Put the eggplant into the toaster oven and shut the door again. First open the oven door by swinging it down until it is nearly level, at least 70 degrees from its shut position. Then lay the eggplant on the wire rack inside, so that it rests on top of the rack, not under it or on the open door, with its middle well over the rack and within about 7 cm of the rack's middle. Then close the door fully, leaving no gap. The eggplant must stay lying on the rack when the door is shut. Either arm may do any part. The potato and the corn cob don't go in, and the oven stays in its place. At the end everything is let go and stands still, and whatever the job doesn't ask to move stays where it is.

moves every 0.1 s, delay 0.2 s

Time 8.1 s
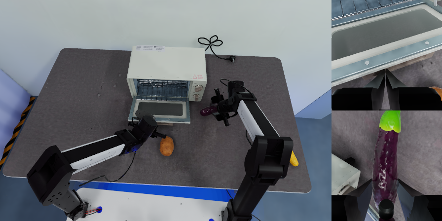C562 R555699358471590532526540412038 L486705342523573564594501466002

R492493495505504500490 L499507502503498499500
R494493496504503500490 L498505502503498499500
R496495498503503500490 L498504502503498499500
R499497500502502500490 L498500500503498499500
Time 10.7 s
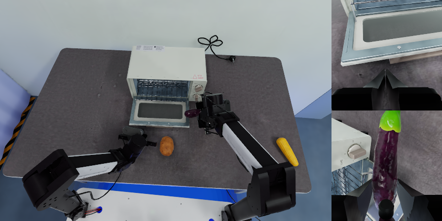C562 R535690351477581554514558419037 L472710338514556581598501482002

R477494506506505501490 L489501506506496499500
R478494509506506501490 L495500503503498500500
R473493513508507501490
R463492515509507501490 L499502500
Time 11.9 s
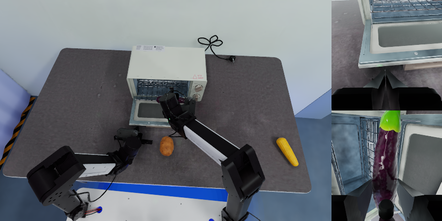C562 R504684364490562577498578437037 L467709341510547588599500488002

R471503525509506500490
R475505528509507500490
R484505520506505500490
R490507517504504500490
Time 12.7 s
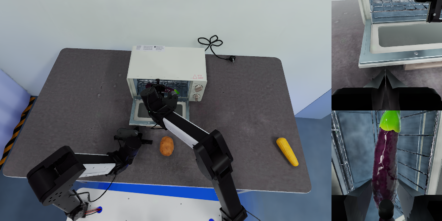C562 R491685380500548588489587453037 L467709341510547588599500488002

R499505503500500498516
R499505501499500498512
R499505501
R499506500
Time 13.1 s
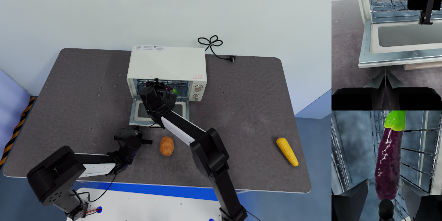C562 R489687383500546589488588454051 L467709341510547588599500488002

R499507500
R500506500
R502500494
R503495487
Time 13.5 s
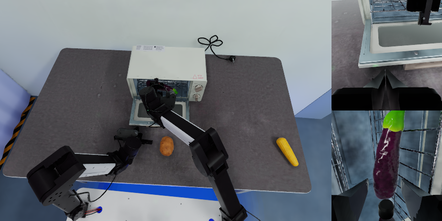C562 R489688383501547588489588453052 L467709341510547588599500488002

R505491482
R503488482
R503488485
R502491490
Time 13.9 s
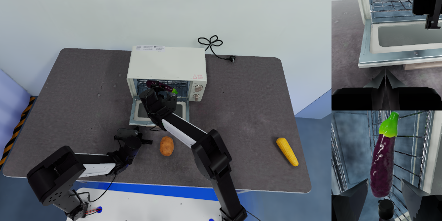C562 R491687378501548588491587452052 L467709341510547588599500488002

R502493492
R502494492
R502493492
R501492492
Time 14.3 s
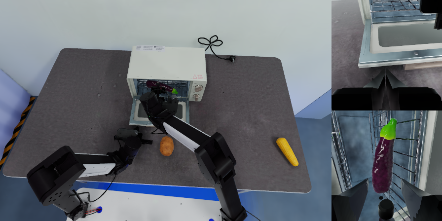C562 R492685375501548588491587452052 L467709341510547588599500488002

R501492492
R501493492
R500494495
R500496498
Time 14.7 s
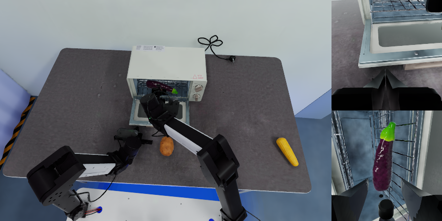C562 R492684372501548588491587452052 L467709341510547588599500488002

R500497499
R500497499
R500497499
R500496499
R499497500
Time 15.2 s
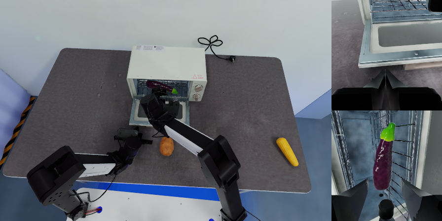C562 R493683371501548588491587452052 L467709341510547588599500488002

R499498500
hold
hold
R504492492 L501504506
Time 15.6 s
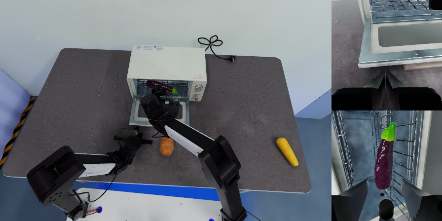C562 R493683371501547588490588453052 L467709341510547588599500488002

R509486485 L502508513
R515476484 L503508514
R519473486 L504504512
R515480490 L503501508
R517481493 L502495505
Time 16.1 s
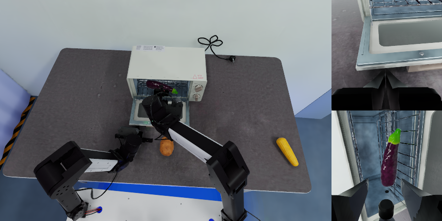C562 R496675366501546589489588454052 L467713344509548587599501489002

R519479493 L502490503
R517479495 L502490502
R516478495 L502483503
R516478494 L502474504
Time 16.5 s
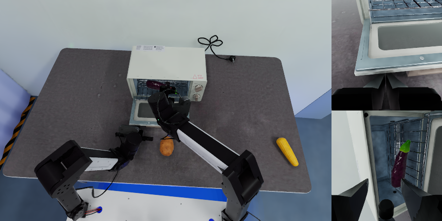C562 R502665363501546589488588454052 L467712345510548587599501488002

R515477494 L502462509
R512480495 L502458513
R508490496 L501465512
R504496498 L501468514
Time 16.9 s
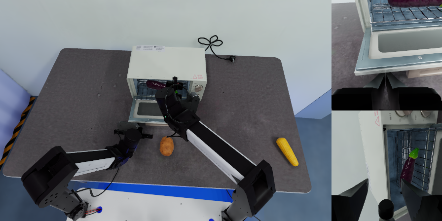C562 R508656361502546589488588454052 L467703346510549587599501488002

L501468518
L501467519
L501468522
L501470524
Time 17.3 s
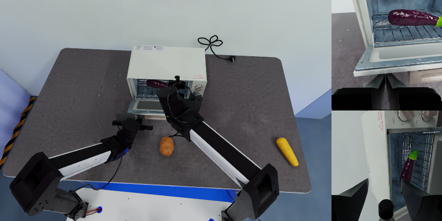C562 R509655360502547588489588454052 L468692352510548587599501488002

L501474522
L501477525
L502480530
L501484524
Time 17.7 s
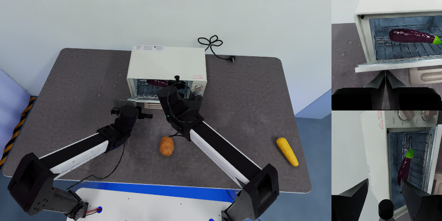C562 R509655360501547588490588453052 L468681360510547587599500489002

L501488523
L502491526
L502492527
L502494524
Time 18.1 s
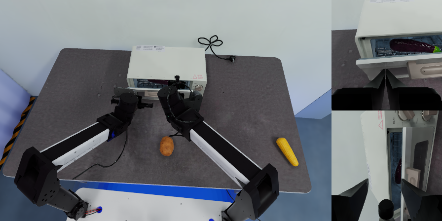C562 R509655360501547588490588453052 L468676369510547588599500489002

L502497519
L502499516
L502499513
L502499512
